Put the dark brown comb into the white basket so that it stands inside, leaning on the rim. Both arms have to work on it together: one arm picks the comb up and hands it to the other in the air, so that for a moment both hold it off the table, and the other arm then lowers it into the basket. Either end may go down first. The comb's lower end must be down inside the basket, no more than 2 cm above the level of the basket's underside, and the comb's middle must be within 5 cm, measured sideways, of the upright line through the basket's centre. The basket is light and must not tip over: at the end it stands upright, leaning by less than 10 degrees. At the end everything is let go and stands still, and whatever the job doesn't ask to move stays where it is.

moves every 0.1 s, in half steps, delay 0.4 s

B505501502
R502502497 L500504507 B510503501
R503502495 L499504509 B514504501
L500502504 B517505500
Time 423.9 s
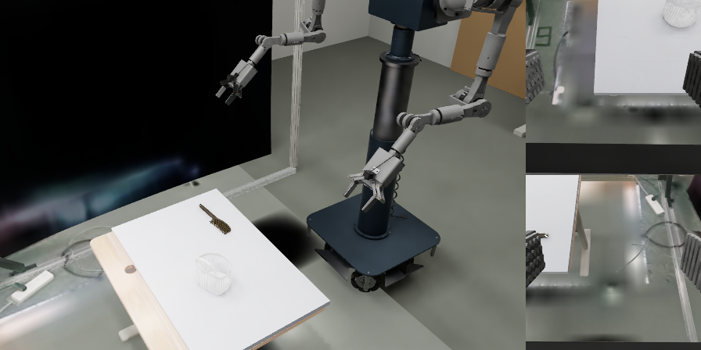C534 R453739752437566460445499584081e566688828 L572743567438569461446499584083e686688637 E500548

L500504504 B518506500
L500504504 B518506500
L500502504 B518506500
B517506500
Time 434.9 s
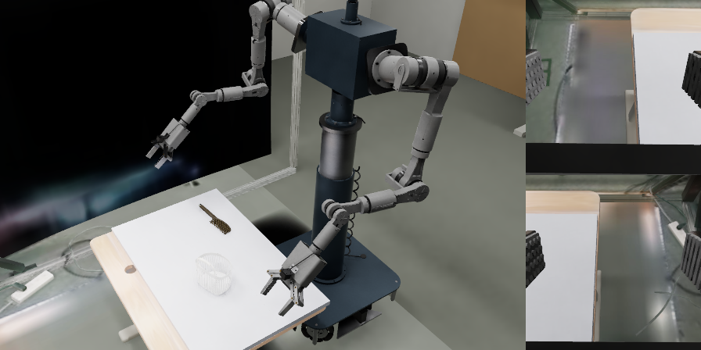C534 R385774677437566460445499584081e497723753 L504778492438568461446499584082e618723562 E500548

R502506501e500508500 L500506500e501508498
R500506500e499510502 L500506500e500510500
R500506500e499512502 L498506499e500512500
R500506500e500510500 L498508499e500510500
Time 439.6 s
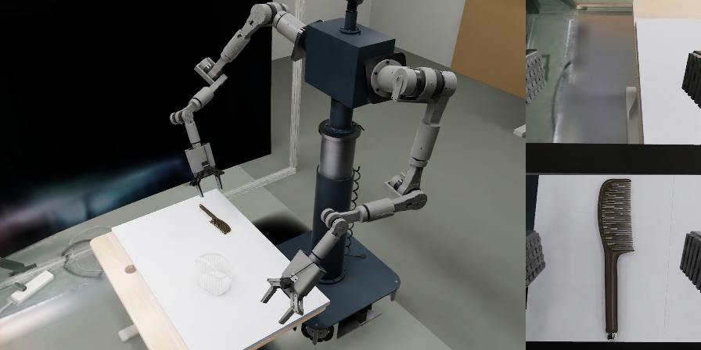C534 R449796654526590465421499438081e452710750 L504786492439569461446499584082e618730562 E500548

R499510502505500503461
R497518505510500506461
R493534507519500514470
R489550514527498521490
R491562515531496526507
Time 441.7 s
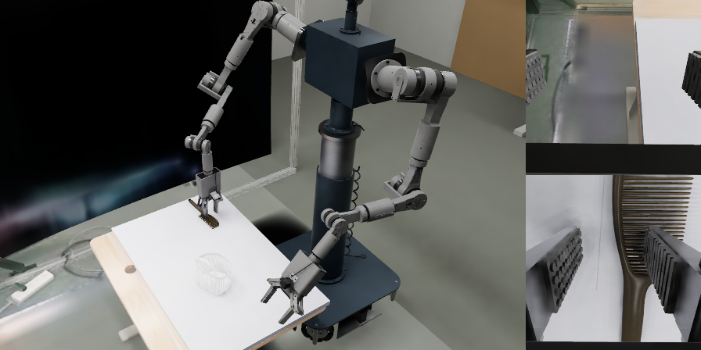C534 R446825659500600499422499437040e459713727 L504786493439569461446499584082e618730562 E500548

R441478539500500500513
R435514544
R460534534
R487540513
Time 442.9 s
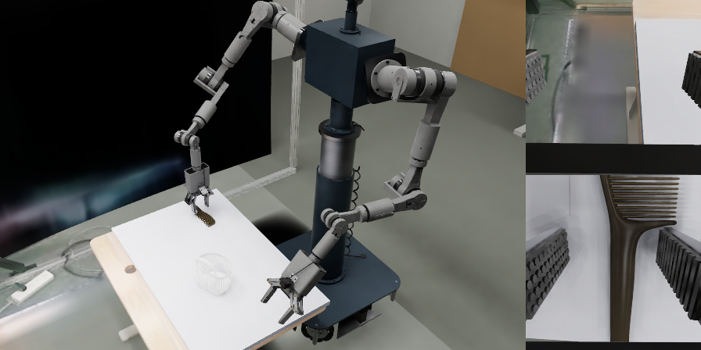C534 R433825668500600500422500437057e455711732 L504786493439569461446499584082e618730562 E500548

hold
R499486502
R499472502
R483468513502502501500
R470470526502504501500
R476502520
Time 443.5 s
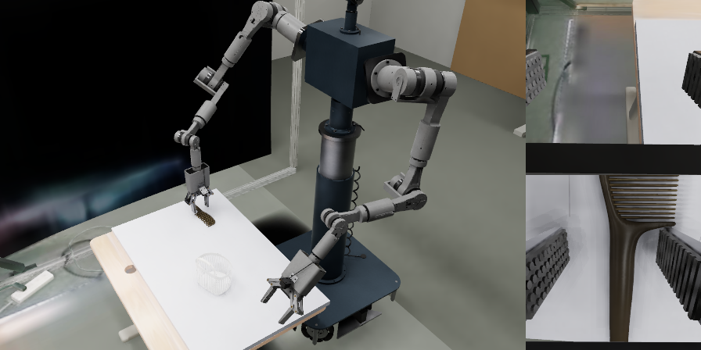C534 R434825668500600500423500437057e455711732 L504786493439569461446499584082e618730562 E500548

R489532510
R501536503
R503528499
R503516499
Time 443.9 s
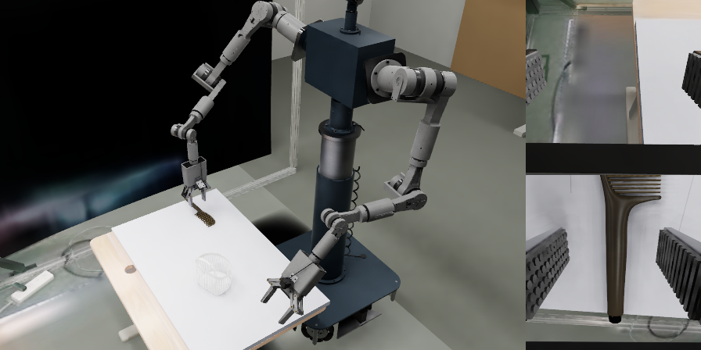C534 R429819671499600500421499438057e452710735 L504786493439569461446499584082e618730562 E500548

R500504500
hold
hold
R498502499
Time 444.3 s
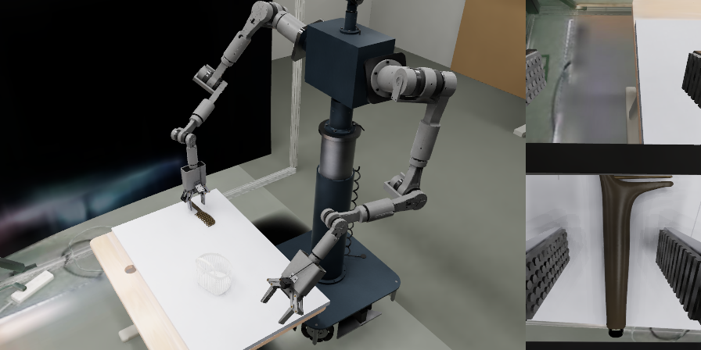C534 R429825672499600501421500438057e454711733 L504786493439569461446499584082e618730562 E500548

R495504497
R497502498500500500460
R499500497500500500460 Le507498485
R501500498500500500460 Le507498485
R500502500500502500473
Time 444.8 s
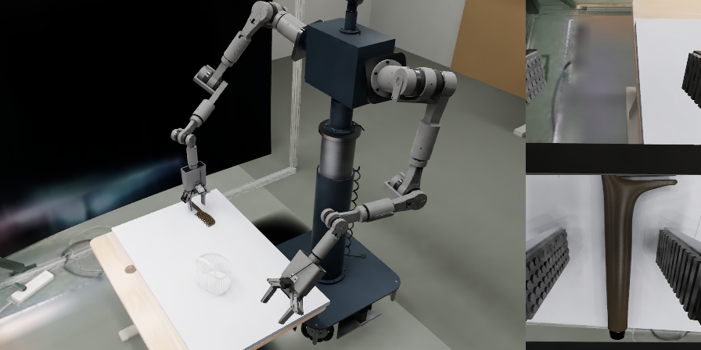C534 R429825672500600501421500438057e454711733 L504786493439569461446499584082e618730562 E500548

R499502502500500500486
R500502500500500500486
R500500500500500500486
R500486500 L499498513
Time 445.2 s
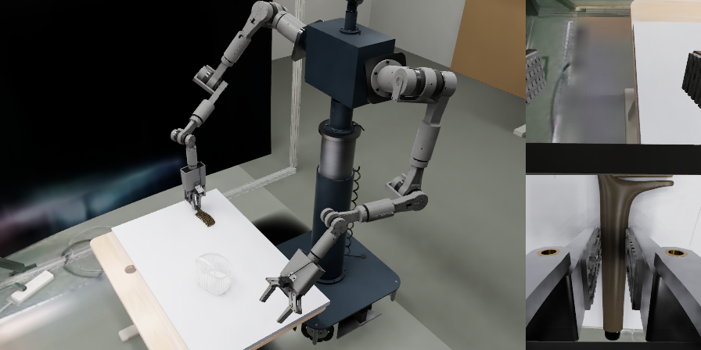C534 R429825672500600501421500438015e454711733 L503785493438568461446499584082e619730561 E500548

R500472500499502502490 L498496527500504500500
R508446486499516502490 L499492556500508500500e528498501
R520426475500526500490 L499488577500510500500e536496506
R534442457500542500490 L500486599498514499500
R543462446499556502490 L500482610500514500500
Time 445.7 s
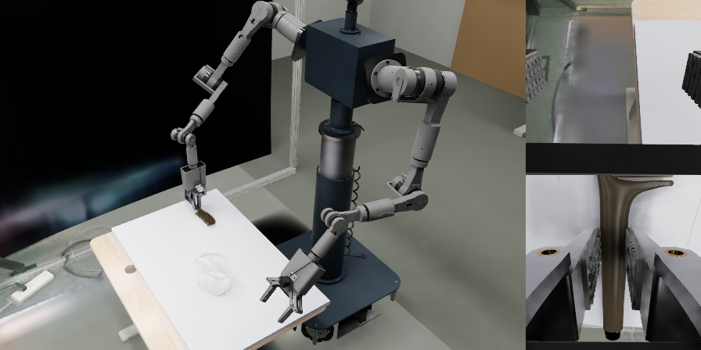C534 R429823671499600501421500438015e454711733 L503785494438568461446499584082e620730562 E500548

R550470442497558501490 L497482618502514501500e536496522
R551472440498556499490 L498482617499514502500e536494510
R550474442498558499490 L499484615497516501500
R552472438498558499490 L500484618500516500500
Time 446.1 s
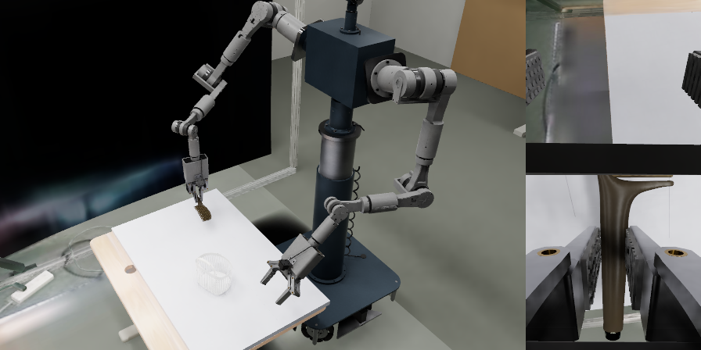C534 R434811666499600501407500463015e454711733 L503782511435568466453500588082e625729565 E500548

R551472440498558499490 L499486619500516500500e518496516
R552472438498558499490 L497490618500514500500e516496505
R552472438500558500490 L498496617500516500500
R551472440500558500490 L499498619500516500500
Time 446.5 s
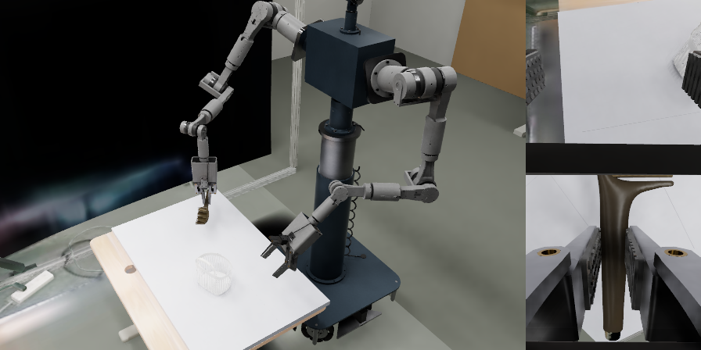C534 R445805653499600501401499512015e463715723 L502777538431568474464500593082e631729571 E500548

R551470440497558501490 L499502619500514500500
R551472440497558501490 L499504619502514501500e499500502
R554472439498558499490e526486446 L499506619500516500500e494502487
R554470439498558499490e518480448 L498508617497518501500
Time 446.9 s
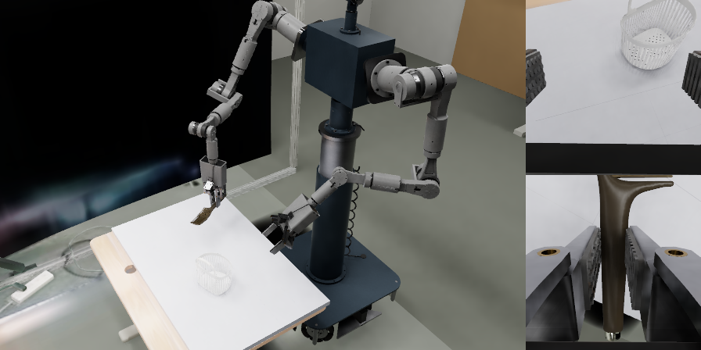C534 R454799642499600501413499550015e471716713 L502776559429567480473500596082e634728575 E500548

R546470444500556500490 L499506619500516500500
R550472442500558500490 L500508618500514500500e480504509
R548474445500554500490 L500508606500512500500e473506490
R545476450498548499490e509474459 L499506593497514501500
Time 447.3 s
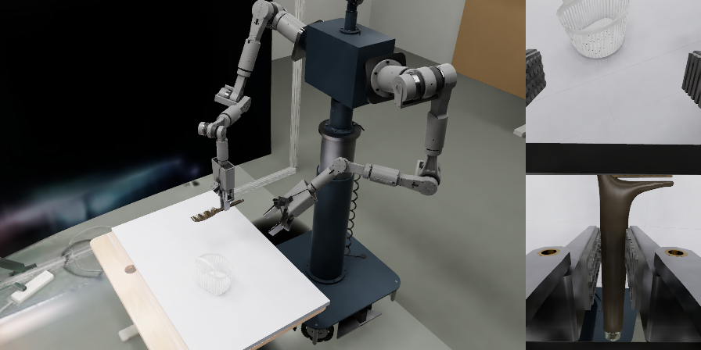C534 R465793630499600500445500584015e480715701 L502776584427567488484501599082e634728579 E500548

R531482465498532499490e487478475 L498504567500510500500
R513488480499518502490 L499502544502506501500e475506480
R506496490500510500490 L499502521e479506473
R503500495e493494496 L499500506
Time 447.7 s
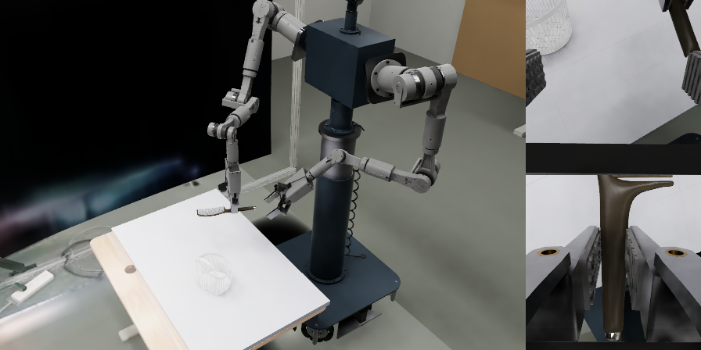C534 R475788619500600500485500599015e488711691 L502778607426567495493501600082e630728582 E500548

Re490498501
hold
hold
hold
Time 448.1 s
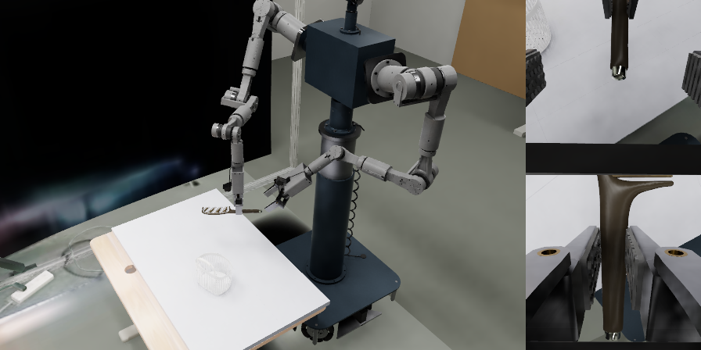C534 R478786615500600500498500600015e487709687 L501777615425566498497500600082e627729581 E500548

L490514501500500500460
L477524502499502497460
L463534503499502497468e438508464
L451540503500502500487e425508454
L457532501497504501506
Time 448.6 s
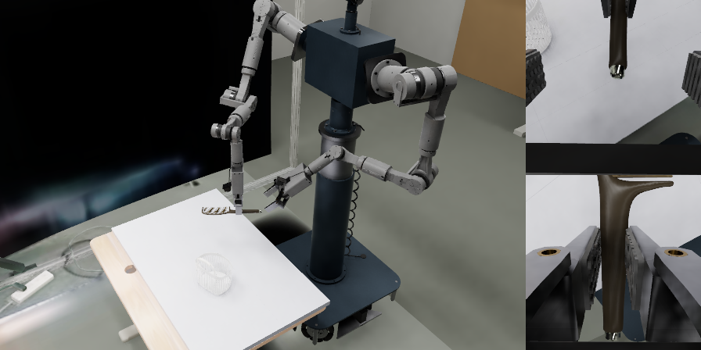C534 R478786615500600500498500600015e486708687 L501778615425567497497501600079e625729580 E500548

L469524497498500499506
L484512499500500500461e470500479
L496502500500500500460e482500477
L499500497499502502471
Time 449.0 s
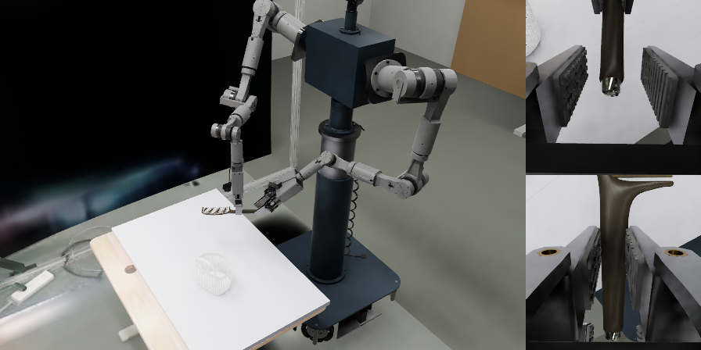C534 R478786615500600500498500600015e486708687 L492786615427568498498501600040e615730575 E500548

L500500500500500500486
L500502500500500500486
L499502502500500500486
hold
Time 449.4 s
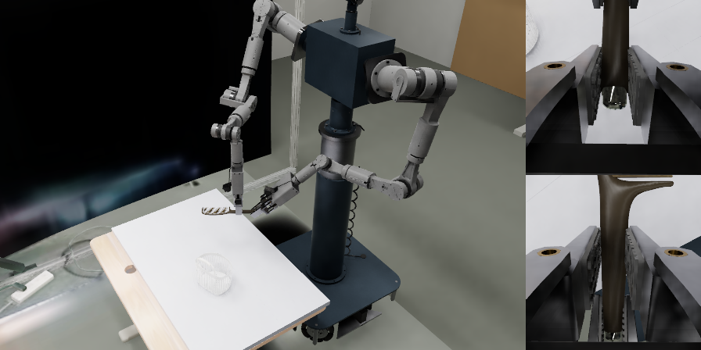C534 R478786615500600500498500600015e486708687 L491788615427568498498501600015e611730573 E500548

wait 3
R502500501500500500538
R500500500500500500538
R500502500500500500534
R500502500500500500515
hold
hold
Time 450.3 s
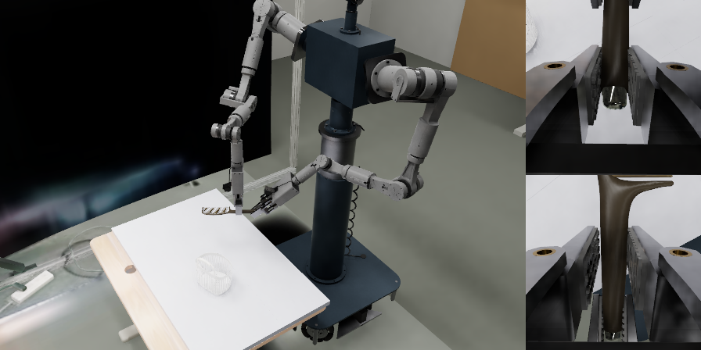C534 R478786615500600500498500600028e486708687 L491788615427568498498501600015e611730573 E500548

hold
hold
R499488502
R498474503
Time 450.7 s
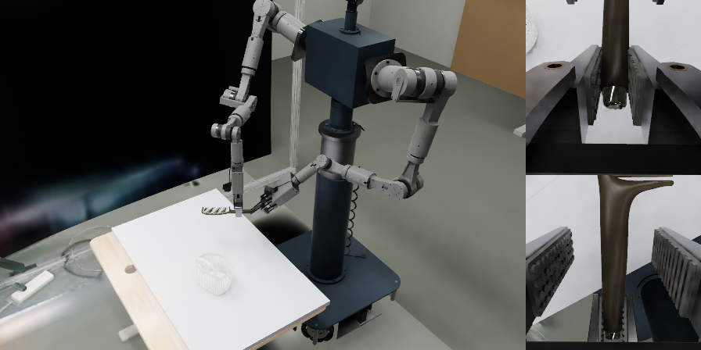C534 R478786615500600500498500600051e485708687 L491788615427568498498501600015e610730572 E500548

R490458520 Le479498470
R481448538e442502532 Le471498463
R465460563e425510559 L498498496
R447478592
R448486602 L506500487499500497490
R451486601 L510496473500502496490e473492441
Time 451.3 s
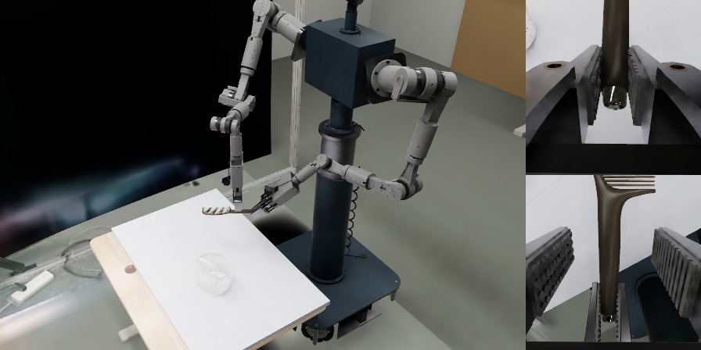C534 R477778617500600500497500600051e483709689 L491788615427569498498501600015e609730571 E500548

R456490590 L518486445500504488490e472486412
R460492579 L521478421498506485490
R473494554e474504550 L525474403498506480490
R482496536 L528474390499508476490
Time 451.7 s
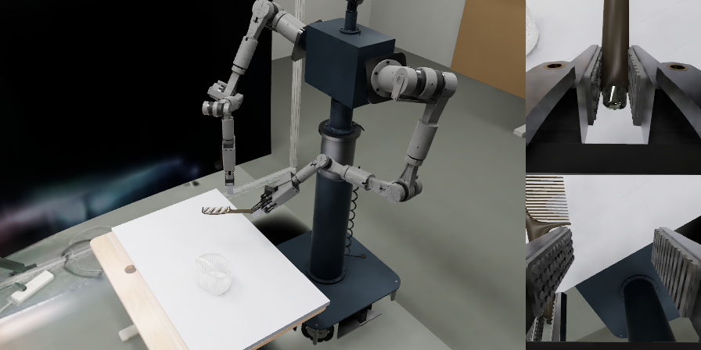C534 R468772635500600500497500600051e471712704 L492788614428569499499501600015e607729567 E500548

R491498518 L522468384499508476490
R497502505 L519470382497506475490
L516470380495506474490
L512470378495508474490
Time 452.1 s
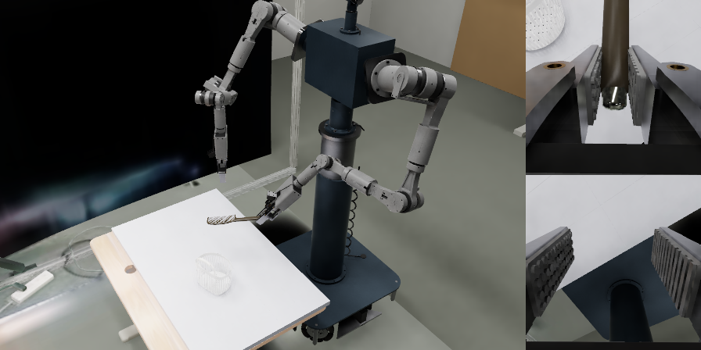C534 R461770650500600500498500600051e465715717 L497784598438578502504501600015e604725549 E500548

L506474388495506474490e462448432
L504478399494504475490e463454449
L502484433498502485490
L501488449496500491490
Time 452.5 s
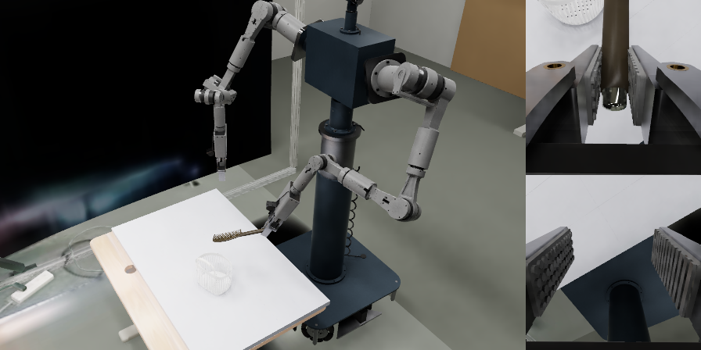C534 R461770651499600500497500600051e464715718 L502778574455589505510500599015e598715529 E500548

L504496474497500493490
L504498490
L505500496
L505500496
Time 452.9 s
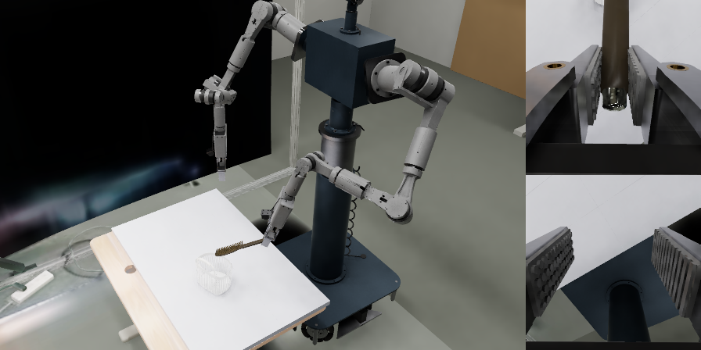C534 R461770651499600500497500600051e464715718 L502773558467594505514500599015e592707519 E500548

L505502496
L505502496
L504500498
hold
hold
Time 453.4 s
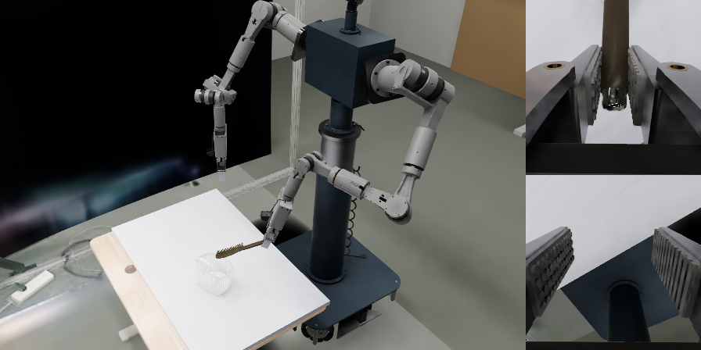C534 R461770651499600500497500600051e464715718 L502773556468595505515500599015e592706518 E500548

hold
hold
L490506501499500494490
L477510502497500489490
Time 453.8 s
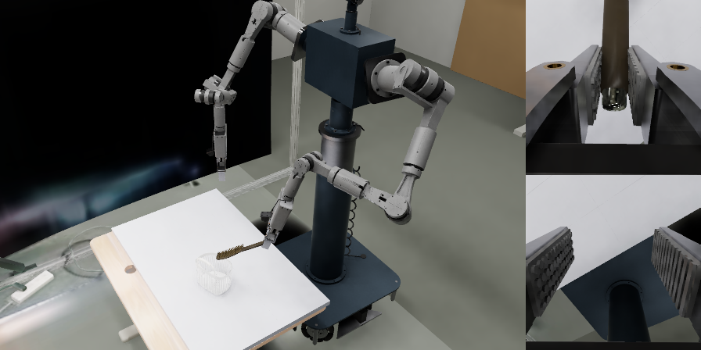C534 R461770651499600500497500600051e464715718 L502773555469595504514501599015e590705518 E500548

L454514509497500482490
L439520514496500476490
L429522515498502477490
L432526514498502477490
L449534510498500485490
L463540510499500494490
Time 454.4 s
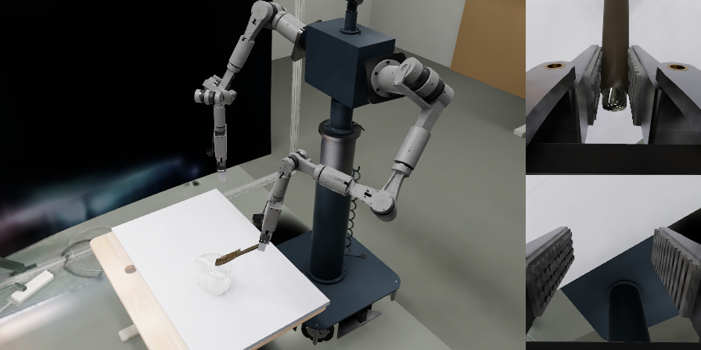C534 R461770651499600500497500600051e464715718 L497776556480598502513501599015e579703522 E500548

L478540505
L489536503
L492530502
L496524502
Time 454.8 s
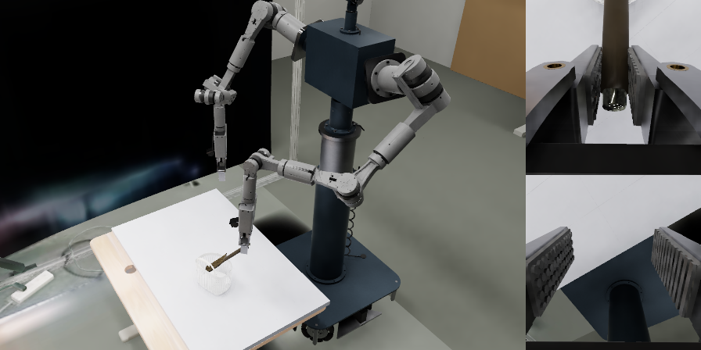C534 R461770651499600500497500600051e464715718 L484782558493600500514501599015e559698533 E500548

L498514503
L499504502
hold
hold
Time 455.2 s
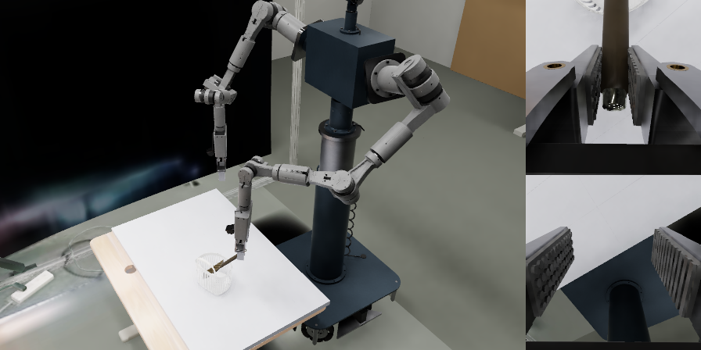C534 R461770651499600500498500600051e464715718 L481789558493600500514501599015e556699537 E500548

hold
L500502500500500500540
L500502500500500500540
L500502500498500499538
L500500500500500500519
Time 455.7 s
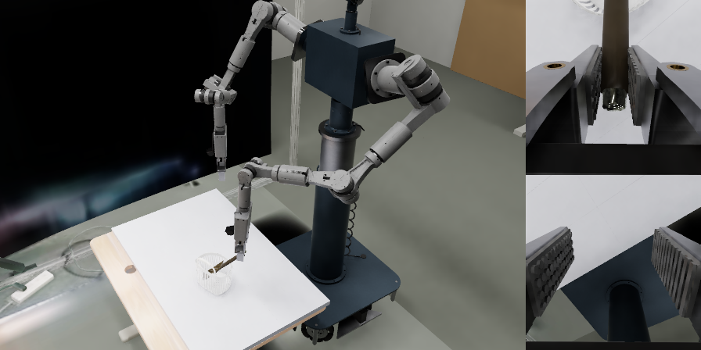C534 R461770651499600500498500600051e464715718 L481790559494600500514500599015e556699538 E500548

L499500502500500500505
hold
hold
hold
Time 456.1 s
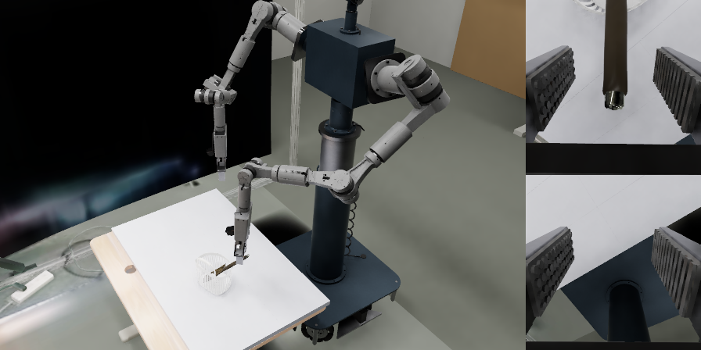C534 R461770651499600500498500600051e464715718 L481791559494600500514501599054e556699538 E500548

L501486498
L503472499
L510444499501500503500
L519420495501500506500
L539422491502500513500
L555432491504500517500
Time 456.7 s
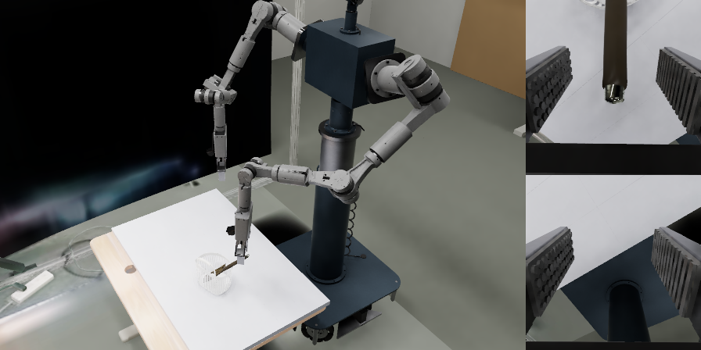C534 R461770651499600500498500600051e464715718 L482790559495600500515501599055e557699537 E500548

L553458490503500511500
L535474493502500508500
L517490496
L505500496
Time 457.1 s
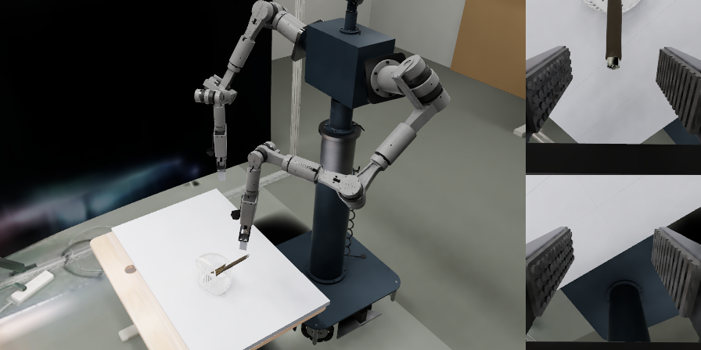C534 R461770651499600500498500600051e464715718 L487773559487599501515501599055e562697528 E500548

hold
hold
hold
hold
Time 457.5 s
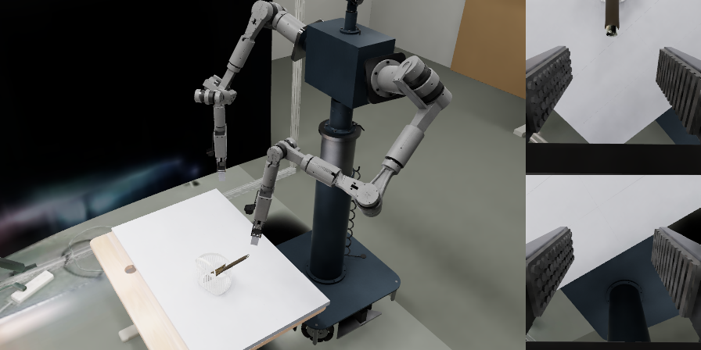C534 R461770651499600500497500600051e464715718 L494768558483598503515500599055e572699521 E500548

hold
hold
hold
hold
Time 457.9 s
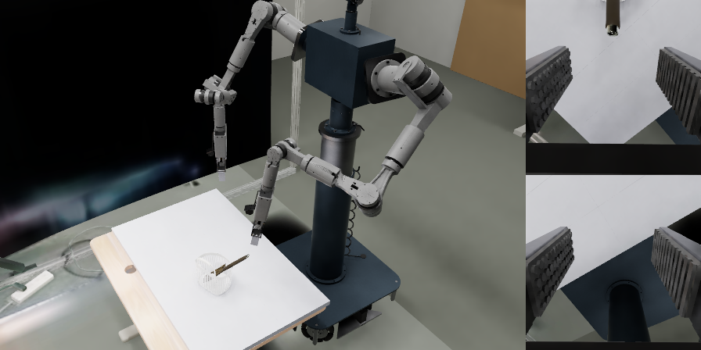C534 R461770651499600500497500600051e464715718 L494768557483598503515500599055e572699521 E500548

hold
hold
hold
hold
